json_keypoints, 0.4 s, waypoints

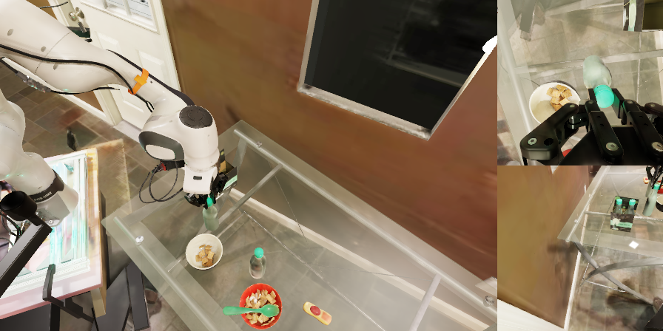R 494 -253 167, -3 -1 -100, 93 35 -4, 25. Camera 448 -731 949, 21 58 -79, 94 -33 1
{"arm": {"points": [498.2, -251.7, 286.9, 473.1, -260.7, 167.7, 515.1, -244.8, 166.2]}}

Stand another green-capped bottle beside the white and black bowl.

{"arm": {"points": [498.2, -254.1, 278.4, 488.1, -258.1, 158.4, 507.0, -250.8, 158.3]}}
